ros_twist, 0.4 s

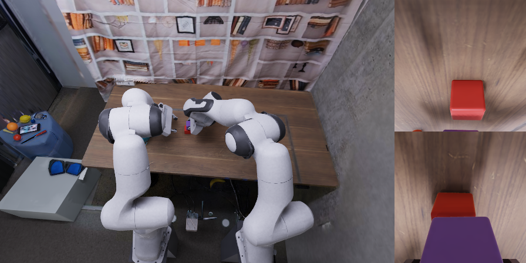R 585 116 92, -5 50 -86, -99 -10 -1, 41. L 580 204 87, 4 -79 -62, 100 7 -2, 78. Camera -170 44 1137, 56 2 -83, 6 -100 2

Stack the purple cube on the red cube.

right_twist: {linear: {x: 0.000, y: -0.002, z: 0.002}, angular: {x: 0.00, y: 0.01, z: 0.02}}
right_gripper: {position: 0.030}
left_twist: {linear: {x: 0.001, y: 0.003, z: 0.001}, angular: {x: 0.00, y: 0.00, z: 0.00}}
left_gripper: {position: 0.078}
